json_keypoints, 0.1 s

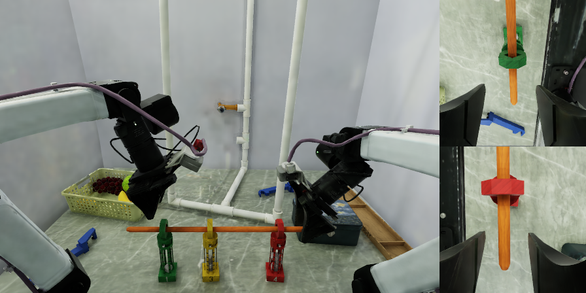R 148 -188 143, -1 67 -75, 100 2 1, 46. L 136 146 210, 1 -37 -93, -100 -2 0, 56. Camera -321 -11 520, 94 3 -35, 3 -100 0
{"right": {"points": [149.7, -268.0, 232.2, 115.3, -188.8, 142.5, 181.3, -187.3, 142.8]}, "left": {"points": [135.0, 191.0, 321.6, 98.4, 145.6, 210.1, 174.0, 147.2, 210.3]}}

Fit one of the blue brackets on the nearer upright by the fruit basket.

{"right": {"points": [148.9, -274.3, 242.9, 113.8, -195.8, 153.0, 180.2, -194.2, 152.9]}, "left": {"points": [135.1, 190.7, 321.7, 98.0, 145.6, 210.1, 174.4, 147.1, 210.3]}}
